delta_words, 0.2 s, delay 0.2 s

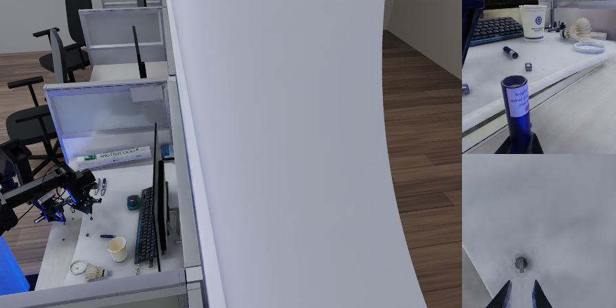R -624 1203 1170, 13 99 11, 98 -11 -14, 16. L -741 1235 1158, 81 6 -58, -58 -1 -81, 12. Camera 1305, 0 60 80, 100 0 0

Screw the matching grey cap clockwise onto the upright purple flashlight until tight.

R right 1 down 13 tipnear 1 cw 1 tipleft 1 close 1 L right 0 close 12
